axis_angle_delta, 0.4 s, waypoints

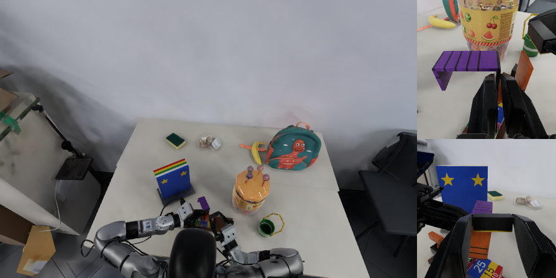R 231 -60 185, 84 54 7, 55 -84 -1, 36. L 255 -6 153, 46 -84 -28, -88 -48 1, 4. Camera -78 -38 1030, 64 3 -77, 8 -100 3

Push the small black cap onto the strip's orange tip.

right position: 0.4 1.3 1.1; rotation: 0.75 -0.51 -0.43 10.2; gripper: 0.0
left position: 0.0 0.0 0.0; gripper: 0.0
